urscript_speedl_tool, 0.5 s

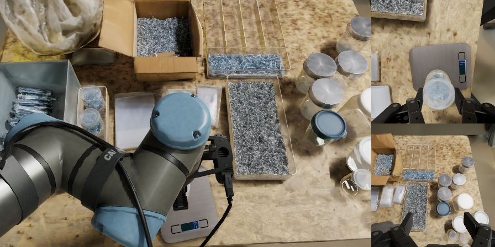R 343 311 313, -4 87 49, 100 1 5, 88. L -4 628 178, 0 100 0, 11 0 -99, 55. Camera 747, 2 88 47, 100 -2 0

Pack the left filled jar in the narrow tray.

speedl(in_tool([0.000, 0.000, 0.000, 0.00, 0.00, 0.00]), a=5) # right
rq_move(0) # right
speedl(in_tool([-0.241, -0.197, -0.031, 0.00, 0.00, 0.00]), a=5) # left
rq_move(211) # left
